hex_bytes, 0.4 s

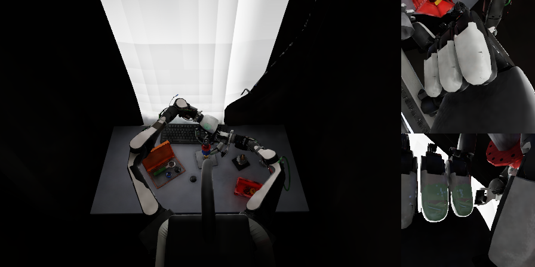R 39 1042 586, -74 -20 -64, 65 0 -76, 54, tips 36 109 78, 40 32 87, 18 74 8, 34 71 -5, 48 69 -18. L 31 942 576, -8 78 -62, 99 -2 -15, 30, tips 29 -97 89, 32 -44 95, 16 -73 20, 28 -76 2, 48 -71 -4. Camera 1170, 0 83 55, 100 0 0

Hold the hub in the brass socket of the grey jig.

81080384C7FA8087FBDD68077C47F980583F7F180080080080080080080080080083280183D7F47F37EFD69800800800800800800800800800800800800800800800
